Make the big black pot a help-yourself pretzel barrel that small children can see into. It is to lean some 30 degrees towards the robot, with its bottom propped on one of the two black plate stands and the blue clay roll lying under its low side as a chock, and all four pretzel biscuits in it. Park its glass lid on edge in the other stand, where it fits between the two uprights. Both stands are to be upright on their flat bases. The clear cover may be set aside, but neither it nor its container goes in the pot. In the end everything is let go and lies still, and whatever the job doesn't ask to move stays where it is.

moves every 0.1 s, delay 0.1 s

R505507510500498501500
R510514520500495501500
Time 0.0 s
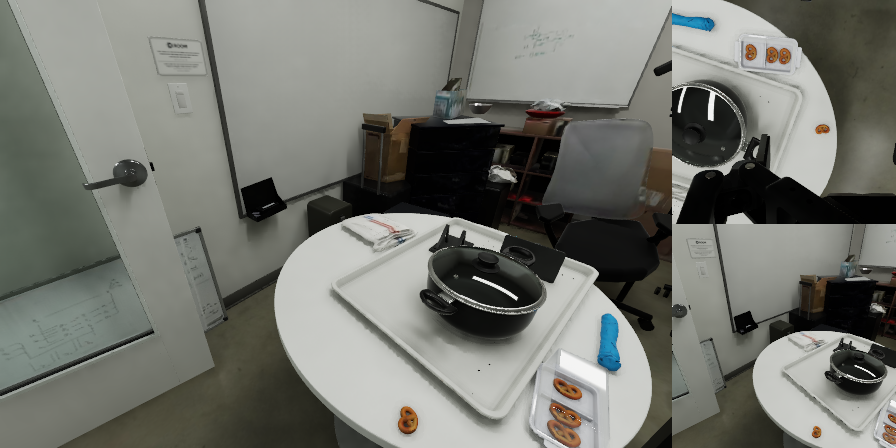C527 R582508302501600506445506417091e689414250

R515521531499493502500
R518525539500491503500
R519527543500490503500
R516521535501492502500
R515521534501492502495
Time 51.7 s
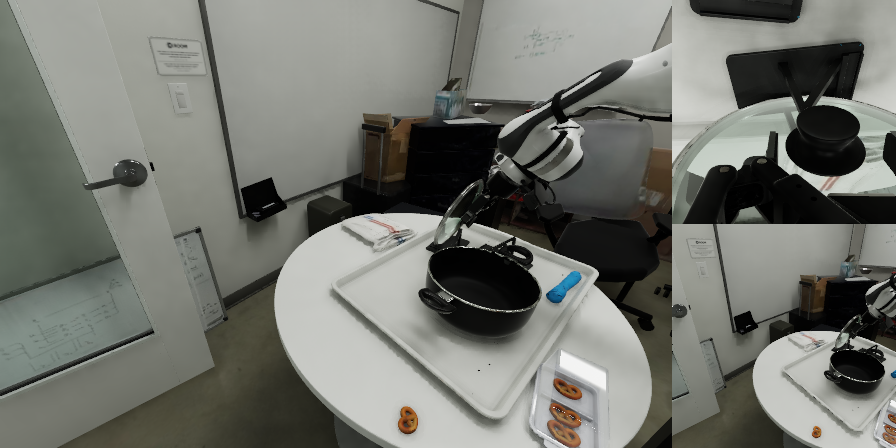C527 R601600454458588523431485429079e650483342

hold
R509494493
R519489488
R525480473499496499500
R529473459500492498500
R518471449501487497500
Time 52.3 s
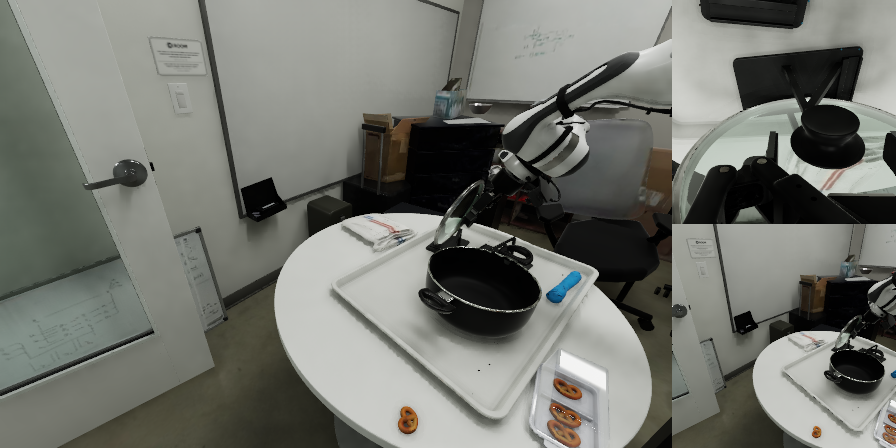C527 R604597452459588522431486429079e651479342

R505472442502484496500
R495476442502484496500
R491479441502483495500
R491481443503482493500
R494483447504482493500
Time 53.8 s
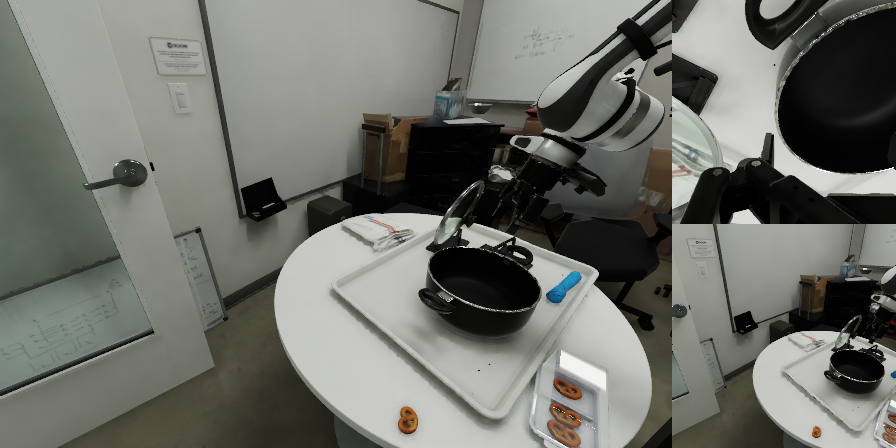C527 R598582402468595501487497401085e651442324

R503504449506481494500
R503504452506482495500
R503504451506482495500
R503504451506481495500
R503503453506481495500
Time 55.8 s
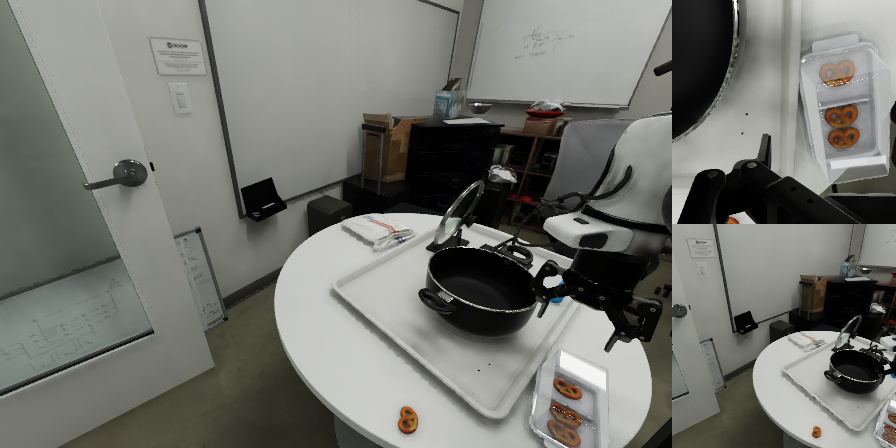C527 R596597336496600495565499424089e637433305

R501512481504489498500
R500510485504491499500
R499509489504493500500
R500508491503494500500
R500507493503495500500
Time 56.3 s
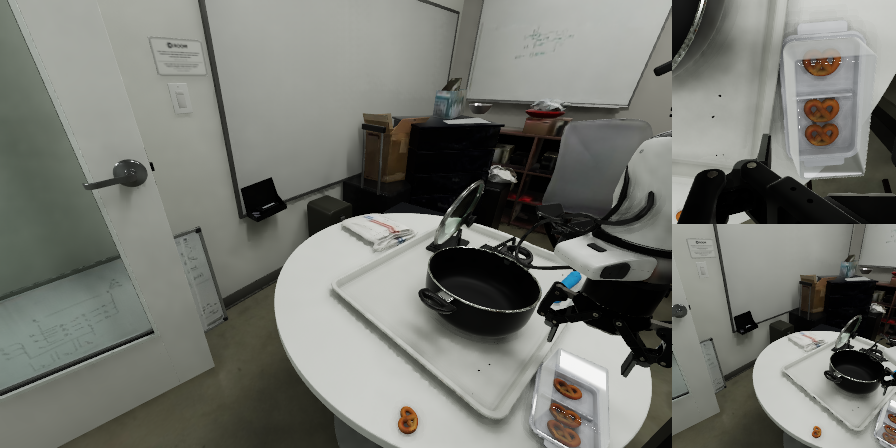C527 R596600328499600497574498433089e632434302

R500506493503495500500
R499505495503496501500
R499505495503496501500
R499505495503496501500
R499504496503497501500
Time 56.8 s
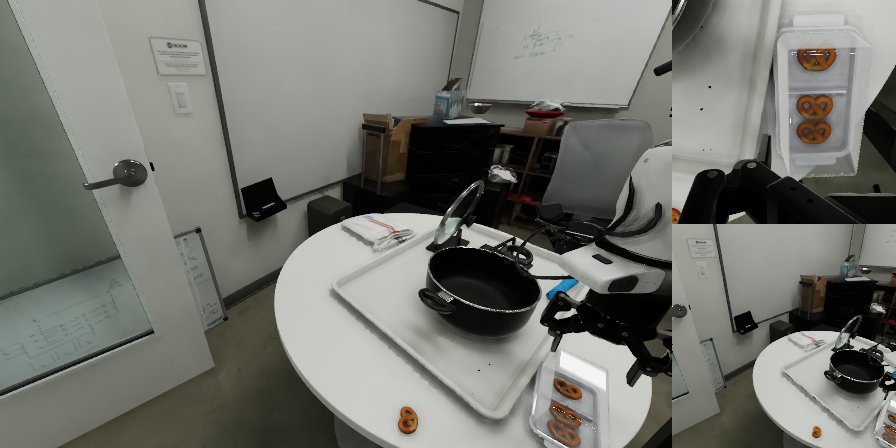C527 R596602326501600497577497436089e630435300

R499503498503498501500
R499503499503498501500
R499502501503499502500
R499502501502499502500
R499502501
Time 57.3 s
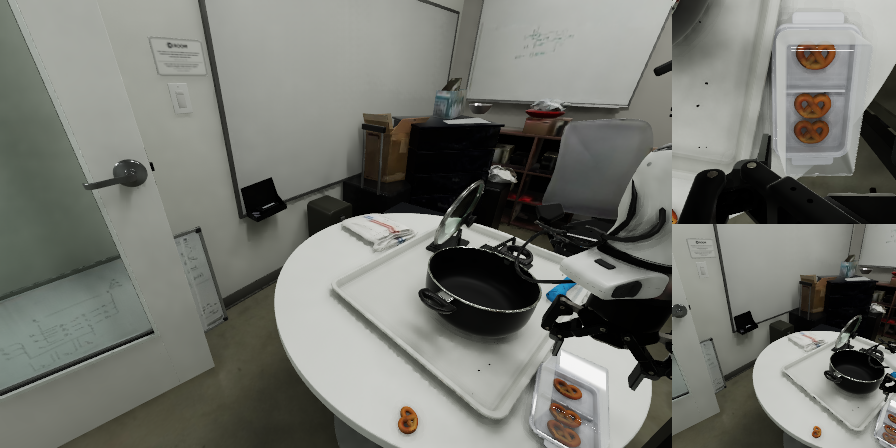C527 R596602325501600498578498438089e629435300

R500502500
hold
hold
hold
hold
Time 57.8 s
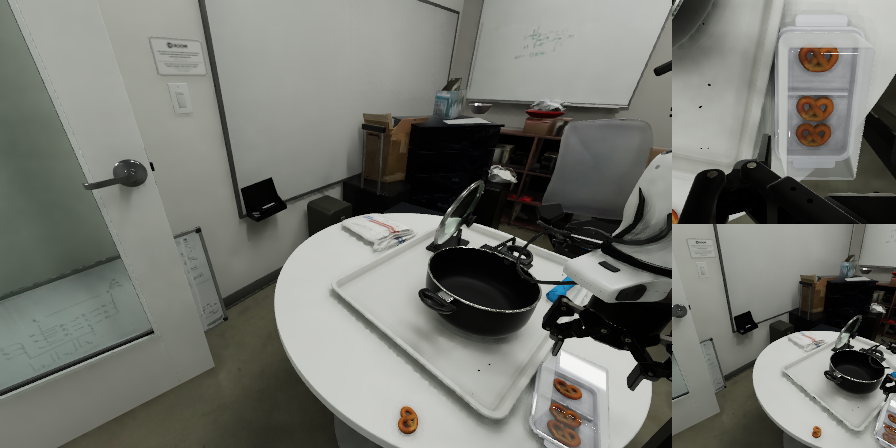C527 R597603325500600500579500438089e628436300

hold
hold
hold
hold
hold
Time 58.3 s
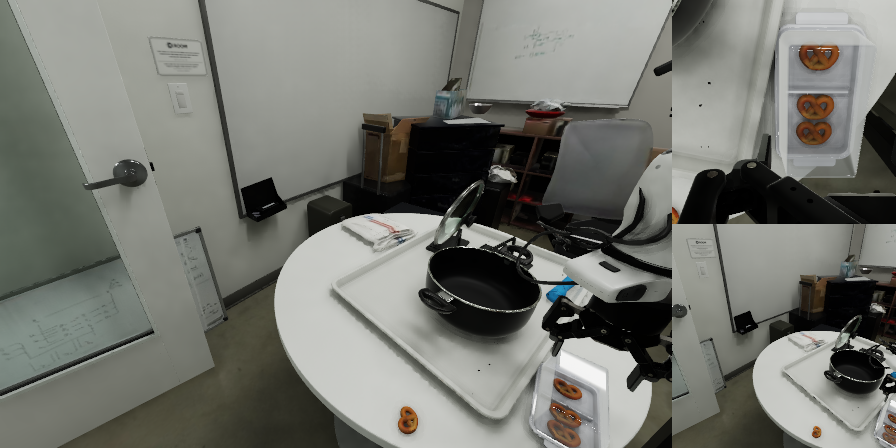C527 R596603325500600499578500438089e628436300

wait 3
R499510499
R500519499
R500521499
R499525500
R498525502
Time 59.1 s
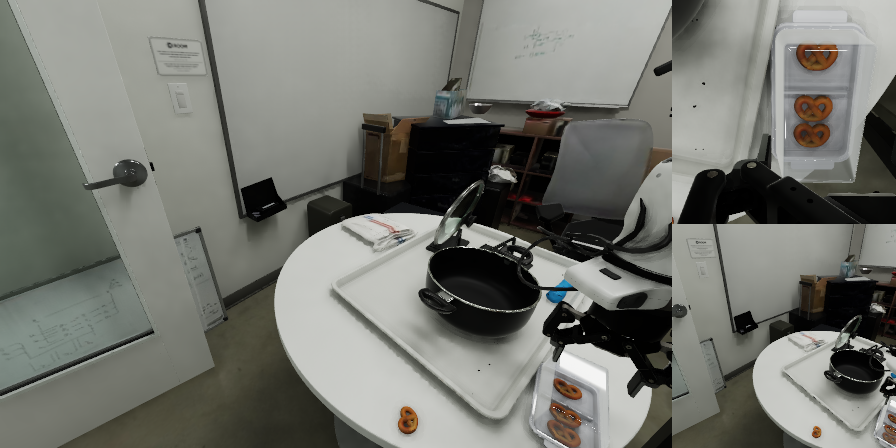C527 R597606324500600499579500438089e627438302

R496523502
R496520503
R496518502
R497514503
R497513502
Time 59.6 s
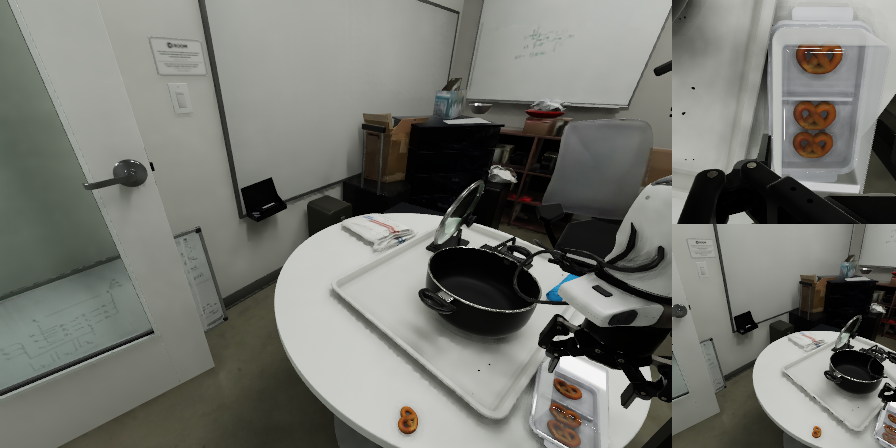C527 R597612324500600499579499438089e624444305

R497513502
R497513502500499500500
R497512502
R498509503
R498507503
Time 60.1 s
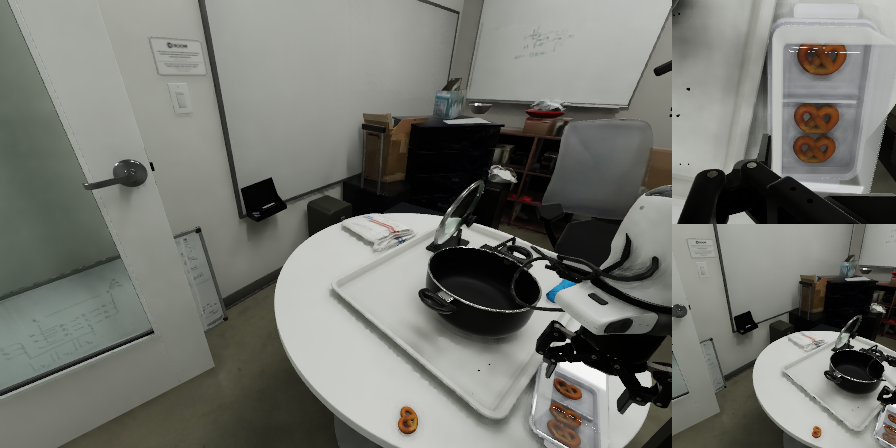C527 R597615324500600499579499439089e622446306

R498505503501500500460
R498504503501500500460
R498504503501500500460
R499504502500500500460
R499504502500500500460
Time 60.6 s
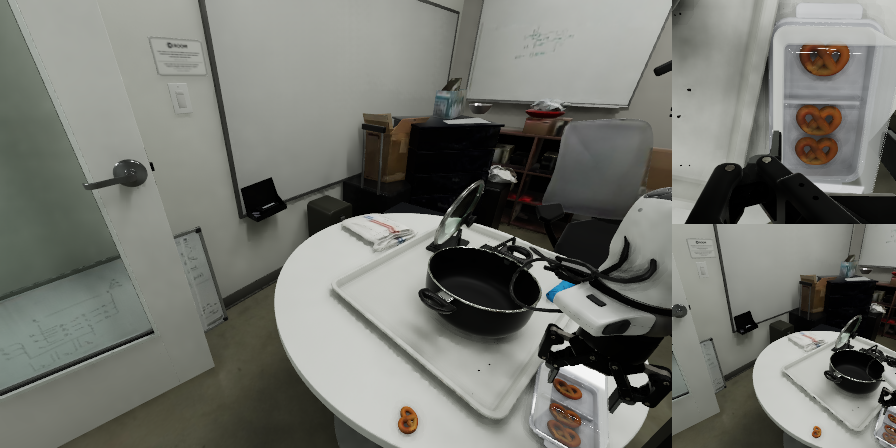C527 R597615324500600499579500439075e622447307

R499504502500500500460
R499504502500500500460
R499504502
R499504502
R499504502
R499504502
R499504502
R499504502
R499504502
R499504502
R499504502
R499504502
R499504502
R499504502
R499504502
R499504502
R499504502
R499504502
R499504502
R502491504
R506478507
R517476516500503500490
R529474524500505500490
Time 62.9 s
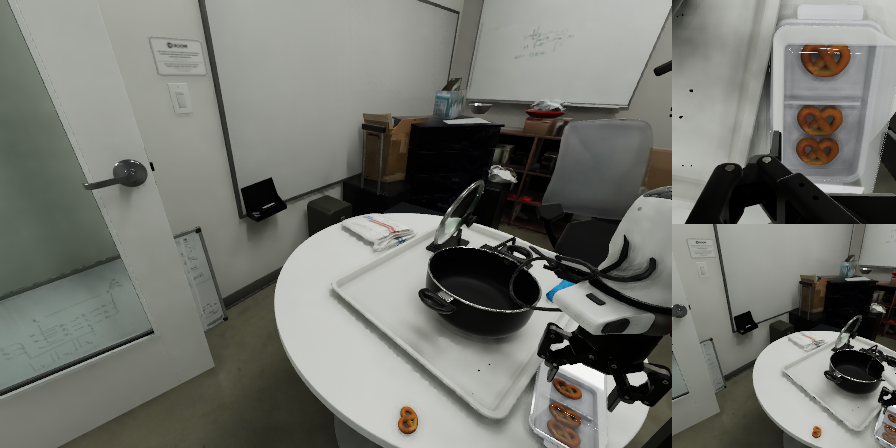C527 R597615324500600500579500439075e623447307

R538474531500507500490
R534477526500505500490
R536480526500504500490
R536482524500504500490
R539483526500504499490
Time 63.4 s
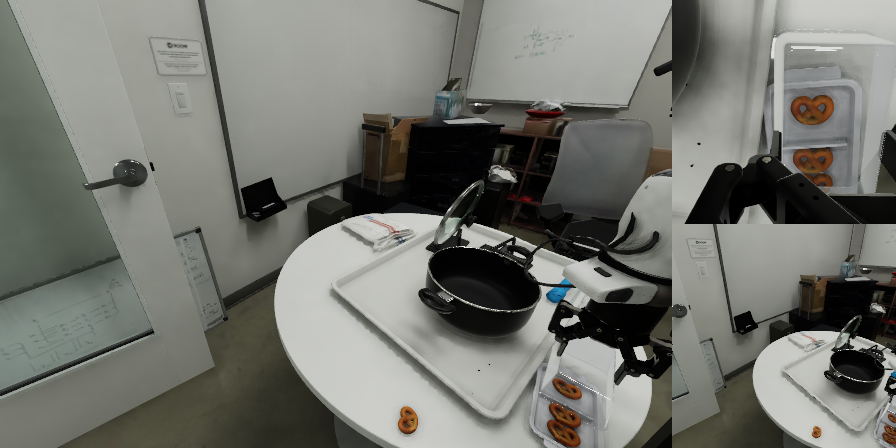C527 R608612335499600500573500431075e632444314

R533484520
R534485521499503500490
R535485521499504500490
R540485523499504500490
R533486518499503500490
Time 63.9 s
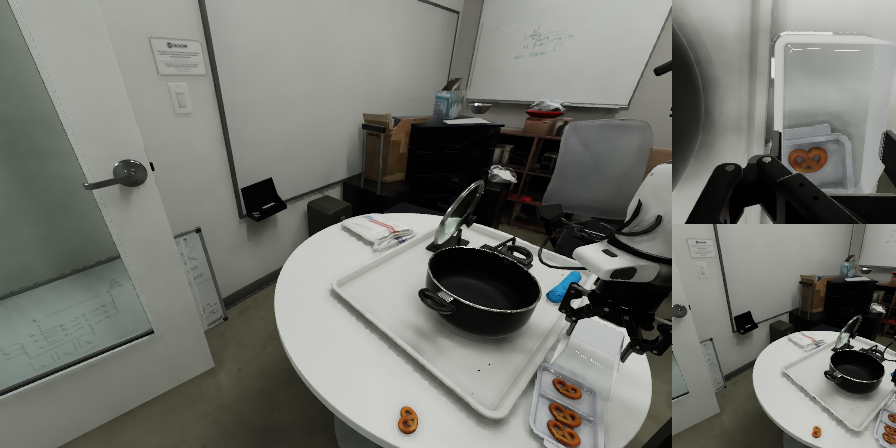C527 R619611345499600500568501427075e639443319

R533491517499503500490
R530496515499503499490
R527499515498503499490
R520499510
R513505506
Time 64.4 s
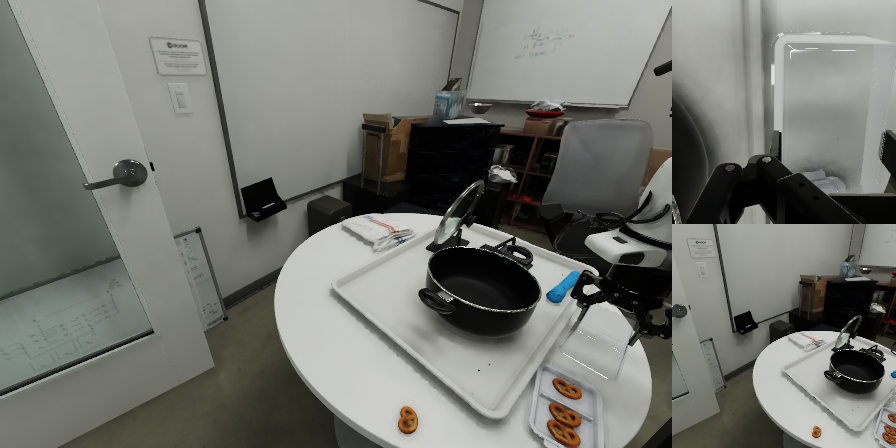C527 R630611353499600501563501422075e646444323

R509510502
R506513500
R505513500
R505511501
R505507502
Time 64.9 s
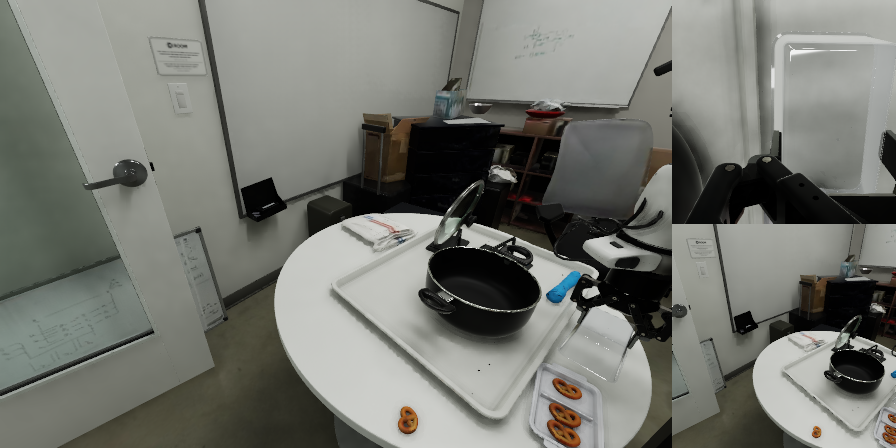C527 R632616354500600499562500422075e648447327

R505506502
R505506501
R505508501
R505507501
R505505501
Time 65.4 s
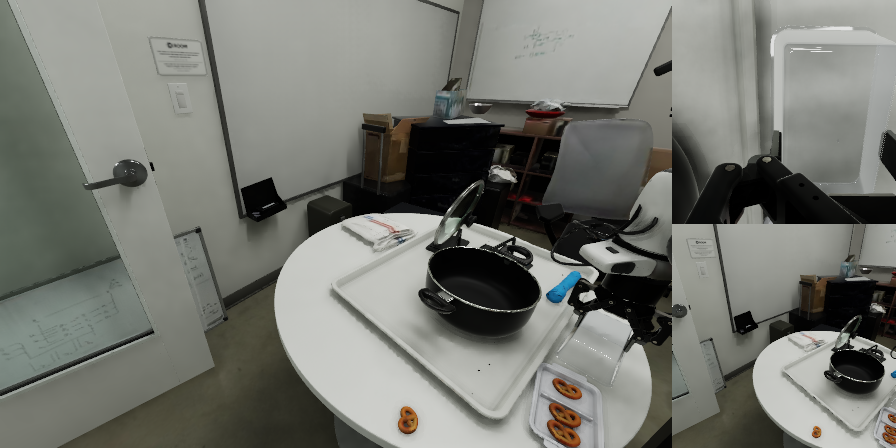C527 R632618354499600499562500422075e647450328

R506503500
R506501500500499500516
R506501500500499500516
R505501500500499500516
R504500500500499500510
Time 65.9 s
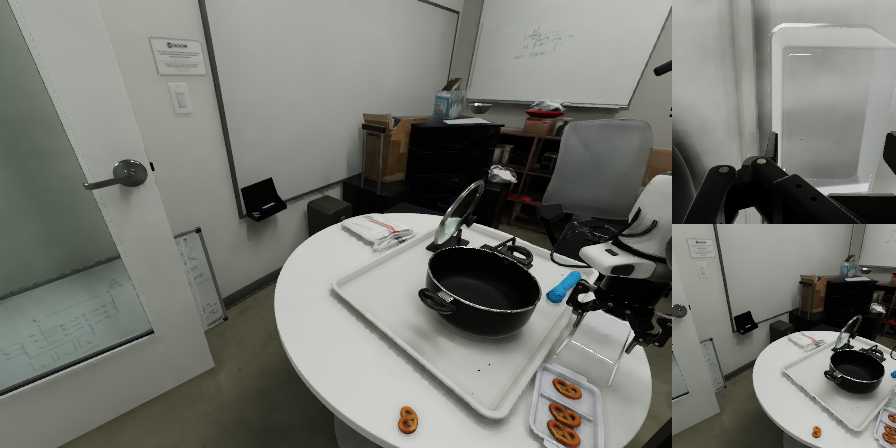C527 R633620354500600499563500422084e647451329

hold
R498497501
R497496500
R498497500
R498497499
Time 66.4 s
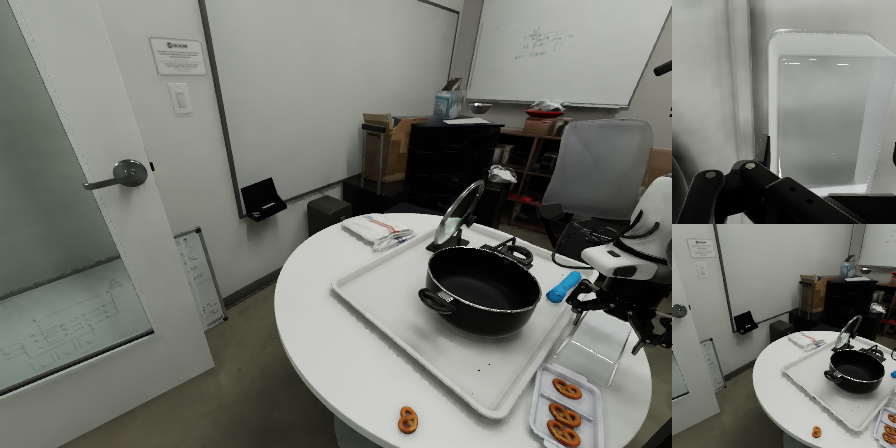C527 R634620354499600499563500423090e648451330

R498497499
R498497499
R498497499
R499497499
R499497498
R500498498
R500499497
R501499497
R501499497
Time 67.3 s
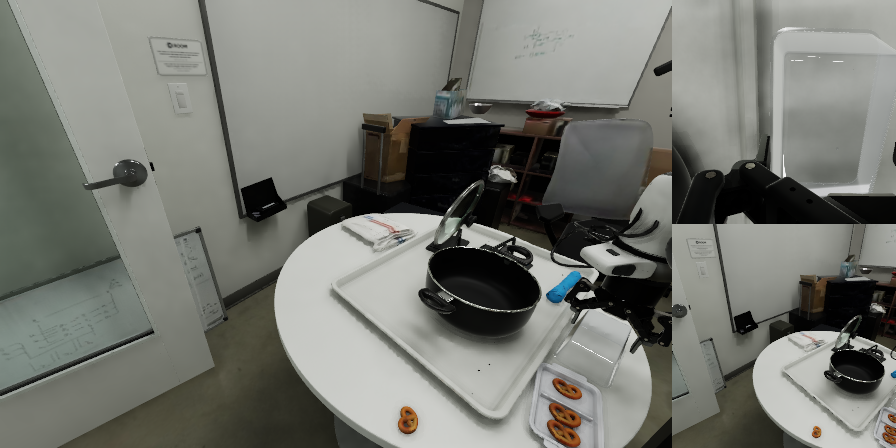C527 R633620354499600500564500423090e648451329

R501499498
hold
hold
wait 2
R501488500
R501475500
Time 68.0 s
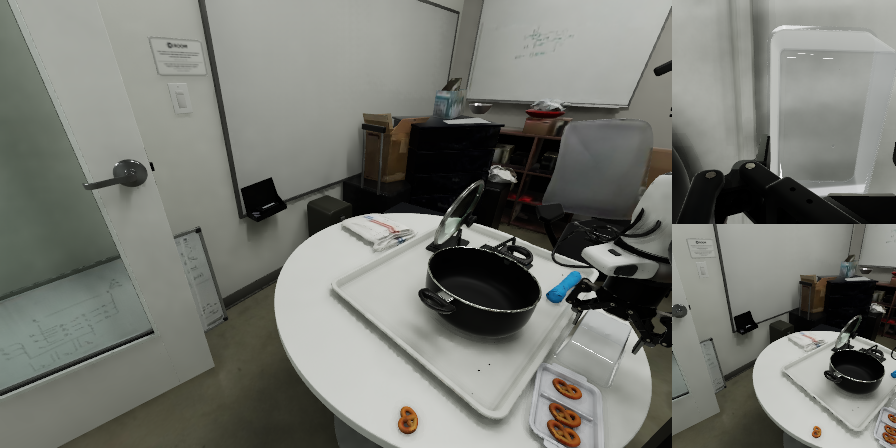C527 R633619354499600500564500423090e648450329

R489472492500500499493
R478472483499499499493
R475479480499498499494
R470491475499498499490
R469501473499498499490
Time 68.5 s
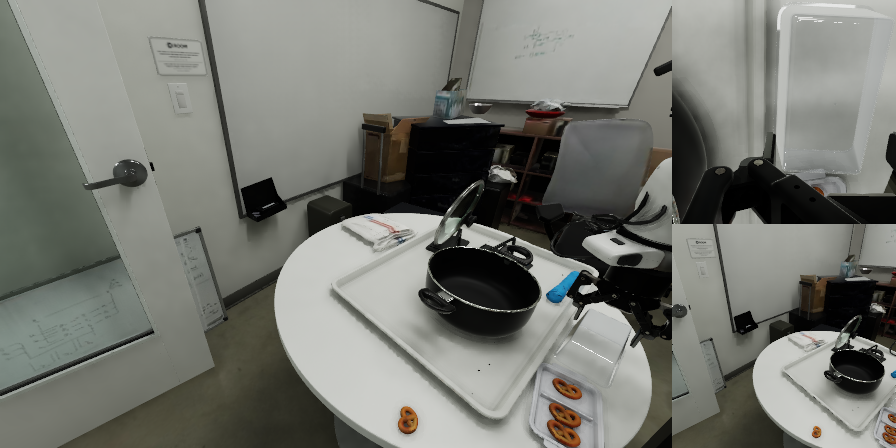C527 R627611351499600500566501425083e645444323

R467509473499498499490
R465512474499498499489
R466515477500499500491
R470516480500499500493
R476516488
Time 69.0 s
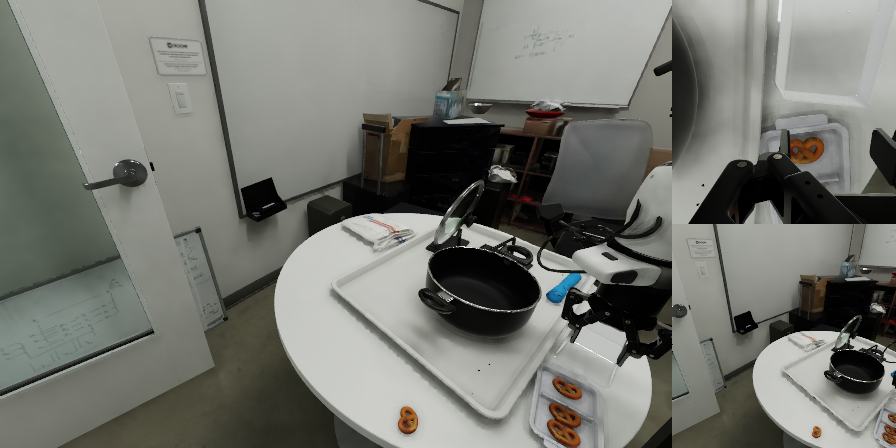C527 R615612340500600499570499428064e637443317

R479515493501500500495
R481515497501501501495
R483514498
R485514499
R486513499501501501500
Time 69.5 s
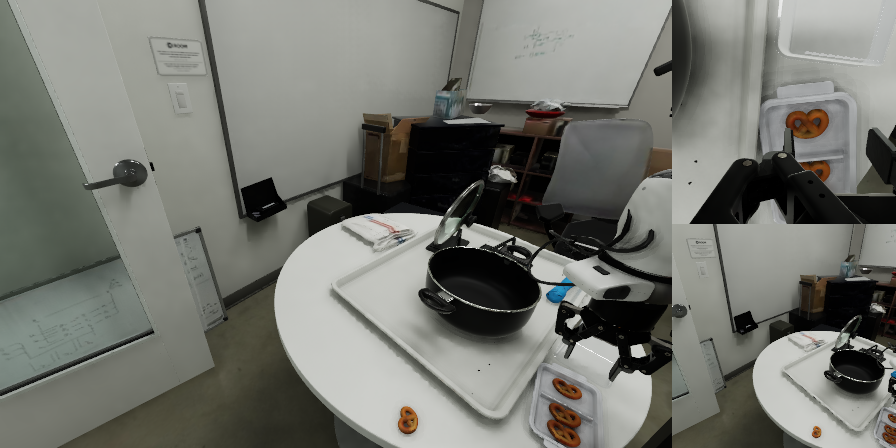C527 R609613335501600499571499430059e631445314

R487512500
R487512500
R487512500
R487512499
R489512500
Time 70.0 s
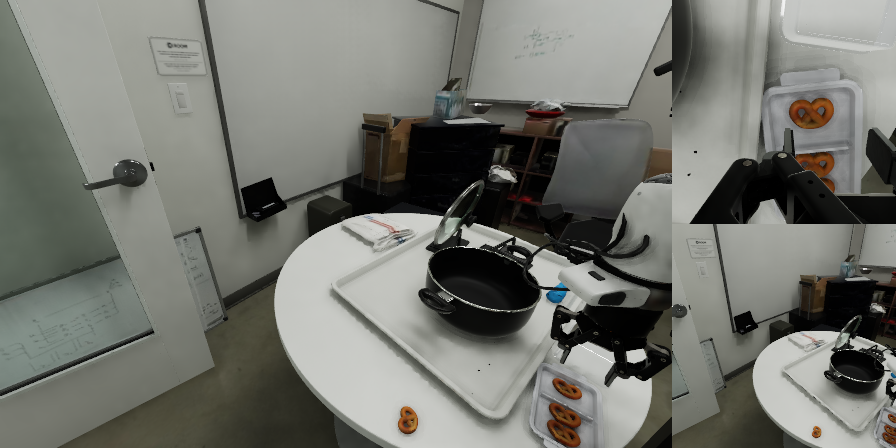C527 R606614333501600499572499430059e629446313

R491511502
R493510503
R494510504
R495510504
R495510504
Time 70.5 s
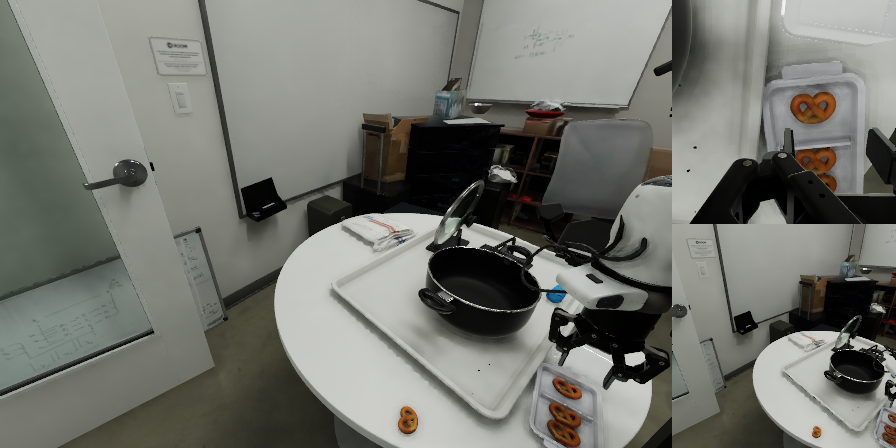C527 R605615332501600499572499430059e628446313

R495509504
R496507502
R497504501
hold
hold
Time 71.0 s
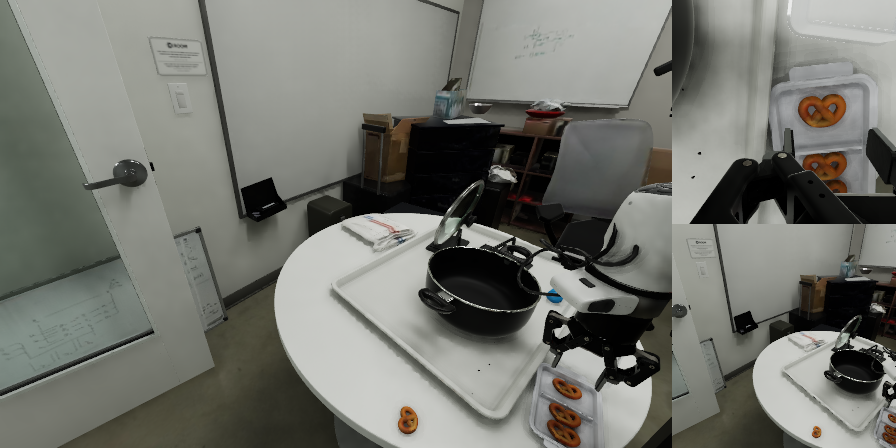C527 R604618333500600500570500429059e627449314

R501497500
R501497500
R501497500
R501497500
R501497500
R501497500
R501497500
R501497500
R501508500500497500500
R502516500500495500500
R502519500500495500500
R502524500500493500500
R501526502500493500500
R500526503500493500500
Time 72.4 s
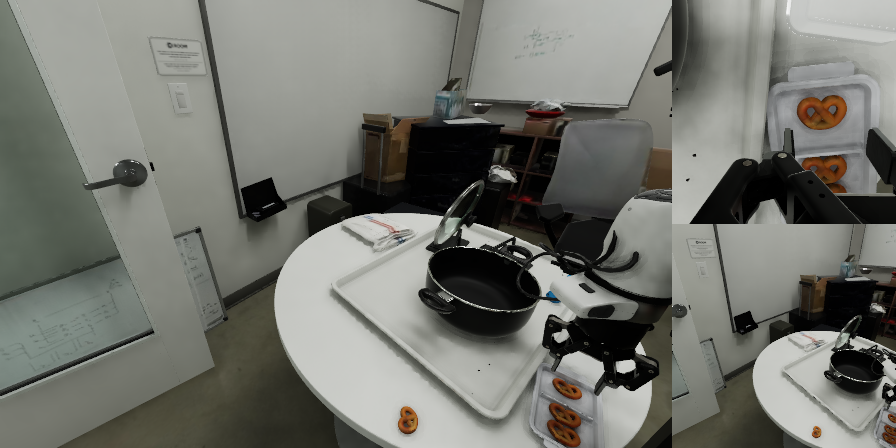C527 R604620333500600500571500430059e626451315

R500524505500493500500
R500522505500493500500
R500518506500494500500
R501518506501494500500
R501518506501494500500
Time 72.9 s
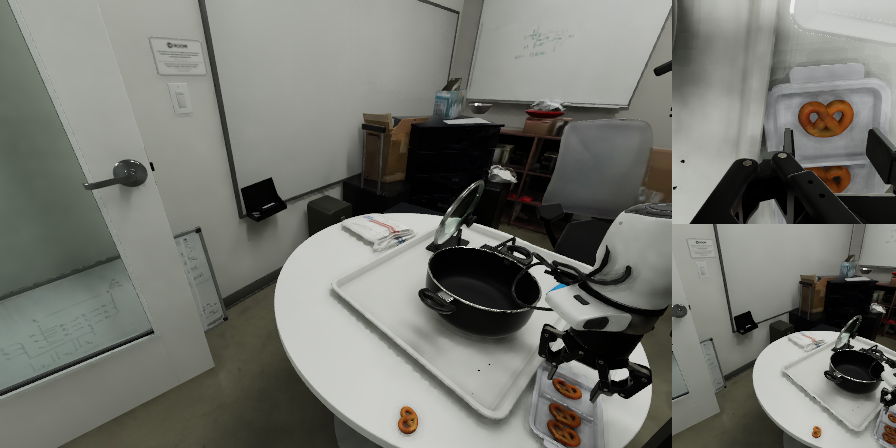C527 R603625333500600499574499432059e624456317

R502519505501494500500
R502516504500494500500
R502514504500495500500
R501511504500495500500
R501510505501495500500
